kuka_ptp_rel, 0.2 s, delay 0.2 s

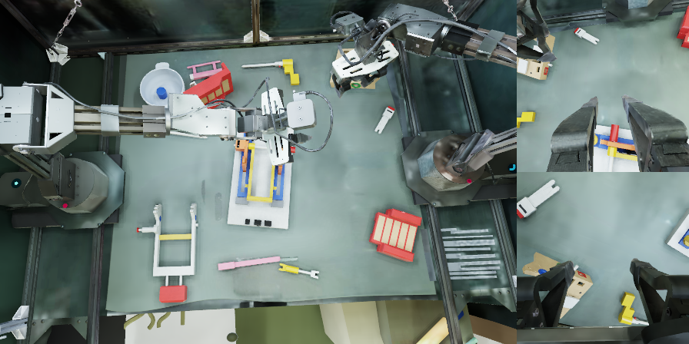R joints -43 -7 26 5 69 25, 187 -227 134, -6 8 -100, -36 93 9, 61. L joints 4 13 7 18 20 -11, 64 -98 185, 15 -76 -63, -99 -8 -15, 25. Camera -204 20 861, 26 -1 -97, -6 -100 -1

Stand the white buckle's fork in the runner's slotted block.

R: PTP_REL {A1 -4.30, A2 -1.73, A3 1.87, A4 1.17, A5 0.85, A6 2.66}
R: GRIP(62.4)
L: PTP_REL {A1 0.04, A2 0.04, A3 0.10, A4 -0.03, A5 -0.17, A6 0.04}
L: GRIP(26.2)
